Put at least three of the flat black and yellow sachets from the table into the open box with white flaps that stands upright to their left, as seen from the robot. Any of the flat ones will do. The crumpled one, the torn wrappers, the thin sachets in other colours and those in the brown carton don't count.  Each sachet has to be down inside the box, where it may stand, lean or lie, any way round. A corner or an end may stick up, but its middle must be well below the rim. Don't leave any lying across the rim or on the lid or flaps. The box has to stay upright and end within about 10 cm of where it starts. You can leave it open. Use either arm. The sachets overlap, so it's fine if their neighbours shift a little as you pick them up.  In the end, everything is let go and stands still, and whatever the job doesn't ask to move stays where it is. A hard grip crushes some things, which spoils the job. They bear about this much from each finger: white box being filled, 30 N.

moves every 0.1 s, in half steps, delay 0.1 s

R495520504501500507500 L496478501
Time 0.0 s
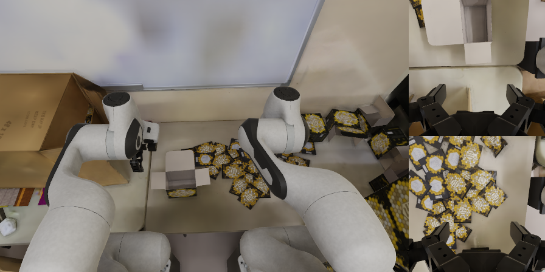C557 R554701359499600499505499400085e560615242 L443701353499600498501498400085e445616236

R490542510501500514500 L490456500500500497500
R484576518503500523500 L480420498499500493500
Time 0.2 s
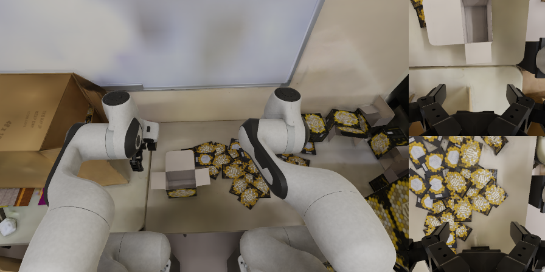C557 R554703360496600499505499400085e561614243 L443699354499600498501498400085e445616236

R478590523504498530500 L473402496500500490500
R475602526505498535500 L467386498501500489500
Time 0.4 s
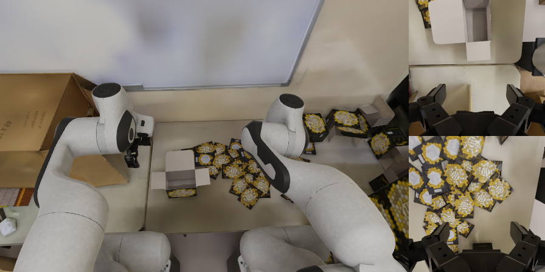C557 R552712362487599500505501400085e563613247 L440690354502600498501498400085e444616235

R476606527506500536500 L463382499500502487500
R474610529506502536500 L456382500499502486500
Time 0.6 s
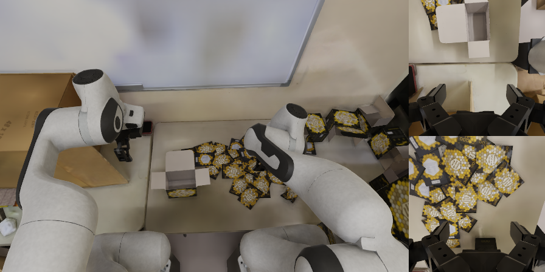C557 R550722364474597502505503400085e565610255 L437678354506600499501499400085e444617234

R474608529505502537500 L452384501499500483500
R474606531503500536500 L447386505499500480500
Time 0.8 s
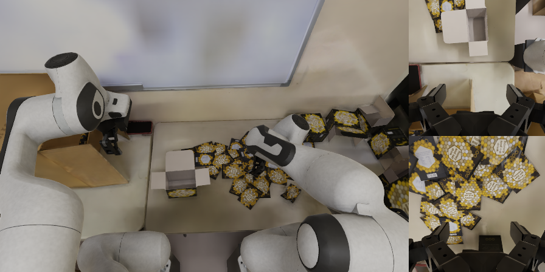C557 R547734366462592503503505400085e567608268 L432665353512599500501500400085e443616236

R474604534505502537500 L444388501499502480500
R475596533505502532500 L447402502499502483500
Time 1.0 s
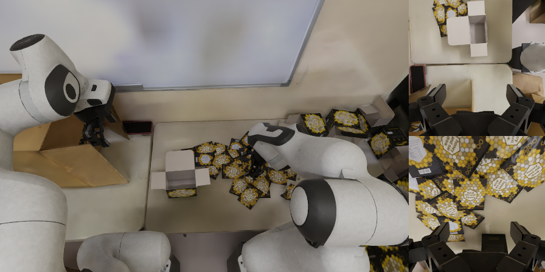C557 R545745368450586504502506400085e565608284 L426654354519598500501500400085e441614240

R480586529507502531500 L456416503499502486500
R486562524503502523500 L471444503498502488500
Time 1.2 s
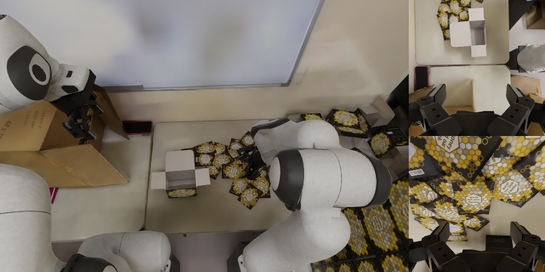C557 R542755371440580506500508400085e559611300 L421644354525597500500500400085e439612245

R491544518503502516500 L478460502498500491500
R493516511501500507500 L493482501
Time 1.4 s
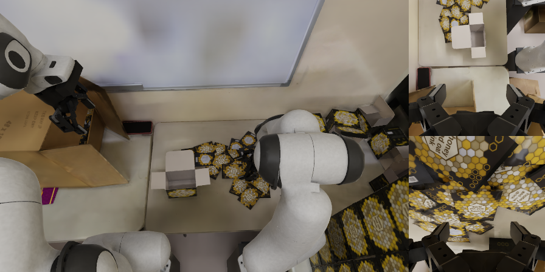C557 R541761373435575507499508400085e555615311 L417638354528596500500500400085e438611248

R495504504 L498494501
hold
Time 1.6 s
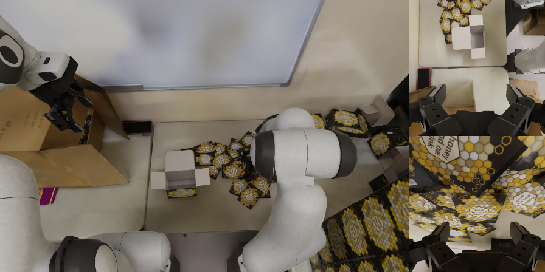C557 R541763374433574507499509400085e554616314 L417637354529596500501499400085e438611249

hold
hold
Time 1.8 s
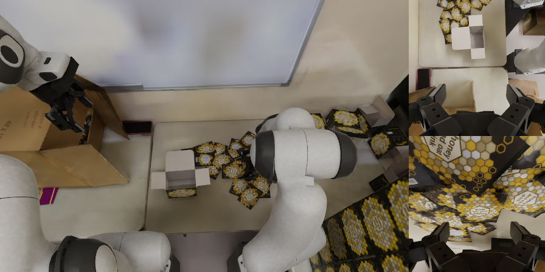C557 R540763374433574507499509400085e554616314 L417637354529596499500499400085e438611249

hold
R501516502
R504534505
R502544506
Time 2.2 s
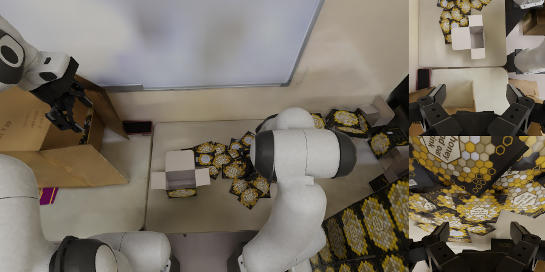C557 R541764374433574507499508400085e553617315 L417637354529596499500499400085e438611249

R499540506
R498524504
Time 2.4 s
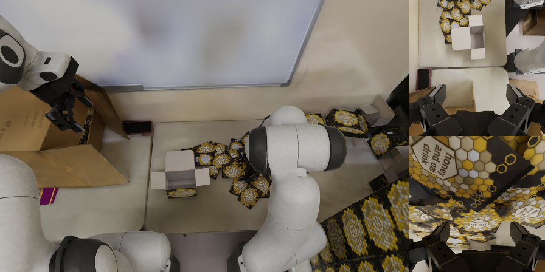C557 R541769374433574506499508400085e552620320 L417637354529596499500499400085e438611250

R500518503
R500512503
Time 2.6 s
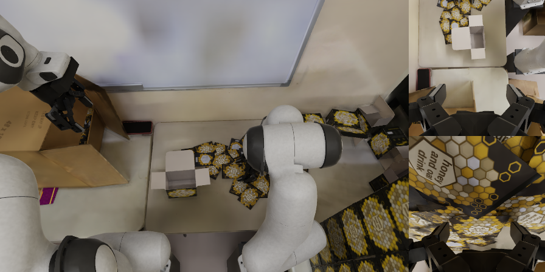C557 R541771374433574507499508400085e551621322 L417637354529596499500499400085e438611250

R501510502
R501508502502500499472
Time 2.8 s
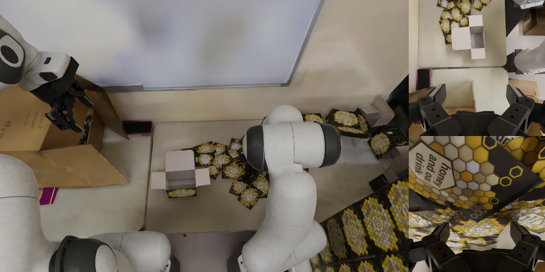C557 R541771374433573507499508400085e551621322 L417637354529596499500499400085e438611250

R501506502502500499472
R501506502502500499475
